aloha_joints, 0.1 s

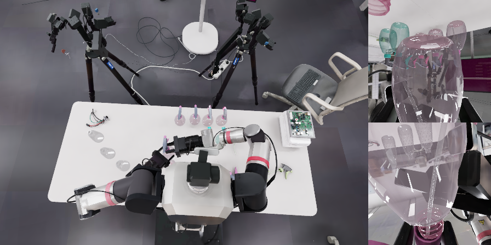R joints -82 -38 100 -98 143 27 -59, 206 160 296, -22 97 -13, -96 -19 20, 30. L joints 17 67 -43 -132 88 -25 -24, 194 162 232, 73 -54 -42, 59 80 0, 70. Camera -6 52 1386, 32 2 -95, 5 -100 0
[0.303, 1.176, -0.748, -2.308, 1.534, -0.444, -0.420, 0.80, -1.424, -0.662, 1.751, -1.704, 2.496, 0.466, -1.036, 0.34]

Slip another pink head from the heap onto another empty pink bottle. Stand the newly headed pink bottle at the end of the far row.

[0.303, 1.176, -0.748, -2.308, 1.534, -0.443, -0.420, 0.34, -1.417, -0.664, 1.754, -1.711, 2.488, 0.449, -1.035, 0.00]
